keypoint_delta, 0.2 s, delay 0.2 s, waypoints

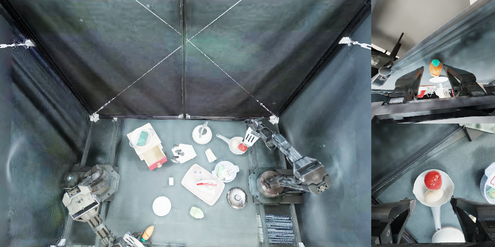R 345 1097 447, 1 100 -2, -56 -1 -83, 55. L -196 1223 -34, 25 90 35, -82 1 57, 51. Camera 1246, 0 89 45, 100 0 0

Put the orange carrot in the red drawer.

R500500500498500497502500505 L500503504501498500495499506
